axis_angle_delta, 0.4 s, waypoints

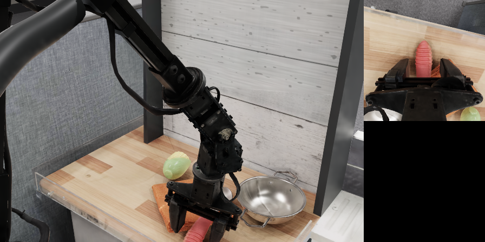R 246 -40 21, -3 13 -99, -22 97 13, 47. Camera -112 -297 403, 70 55 -45, 62 -78 0

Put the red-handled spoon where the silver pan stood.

position: 0.1 0.1 -0.1; rotation: -0.63 -0.68 0.37 0.4; gripper: 1.2
